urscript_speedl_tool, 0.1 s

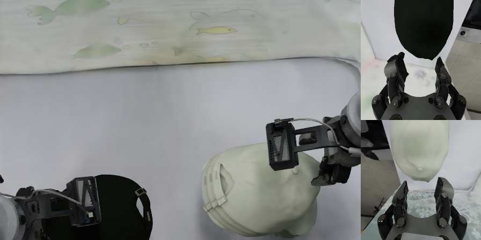R 225 724 194, -21 97 -10, 0 10 99, 64. L -216 748 99, 16 97 16, 20 12 -97, 63. Camera 1023, 0 94 35, 100 0 0

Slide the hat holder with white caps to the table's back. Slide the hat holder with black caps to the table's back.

speedl(in_tool([0.010, 0.005, 0.049, 0.09, 0.22, -0.01]), a=5) # right
rq_move(149) # right
speedl(in_tool([0.008, 0.009, 0.045, -0.04, 0.17, 0.01]), a=5) # left
rq_move(149) # left
